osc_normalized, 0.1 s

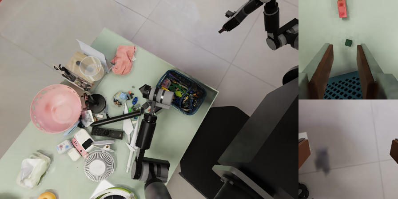R 407 -479 158, 28 1 -96, -2 -100 -2, 74. L 432 85 49, -4 -13 -99, 96 -27 -1, 21. Camera 268 311 1146, 18 -20 -96, -76 -66 0

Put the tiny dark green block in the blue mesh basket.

[0.000, 0.000, 0.000, 0.000, 0.000, 0.000, -1.00, -0.001, -0.014, -0.061, 0.000, 0.000, 0.000, 0.43]
